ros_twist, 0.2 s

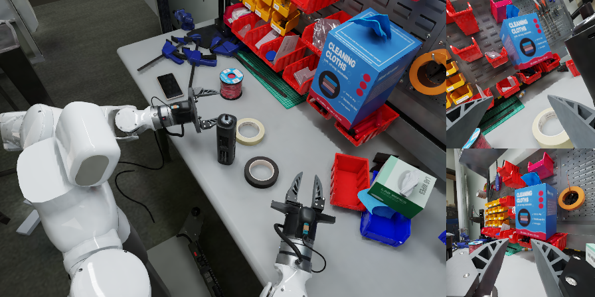R 487 -149 203, 70 68 21, 70 -71 -5, 30. L 448 222 151, 95 -30 8, -22 -85 -48, 74. Camera 117 -376 830, 30 52 -80, 87 -49 0

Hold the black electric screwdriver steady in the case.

right_twist: {linear: {x: -0.059, y: 0.100, z: -0.066}, angular: {x: -0.16, y: 0.10, z: -0.01}}
right_gripper: {position: 0.005}
left_twist: {linear: {x: -0.050, y: 0.008, z: 0.010}, angular: {x: -0.12, y: 0.33, z: -0.22}}
left_gripper: {position: 0.074}
